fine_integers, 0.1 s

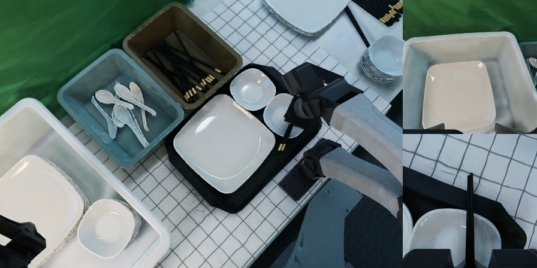R 128 -350 40, 9 -34 -94, -94 -33 2, 10. L 341 290 254, 74 -2 -67, -3 -100 0, 73. Camera 149 3 778, 18 -19 -97, -70 -71 1
12834,-35011,3953,23570,-16665,4057,1009,34087,28988,25366,28551,-389,12759,7339

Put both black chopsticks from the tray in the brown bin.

13573,-35200,8619,23538,-16749,4635,0,34082,28992,25349,28565,-391,12736,7339
